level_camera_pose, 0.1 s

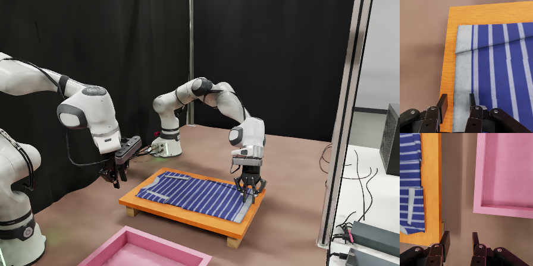R -285 511 959, 9 98 19, -42 21 -88, 35. L 202 664 1082, -11 86 -50, -91 11 40, 34. Camera 768, 0 32 95, 100 0 0
R429628490509598519458521412035 L551666521489586450409511540034

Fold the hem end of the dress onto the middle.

R429628490509598519458521412034 L551667520490586449409513540034
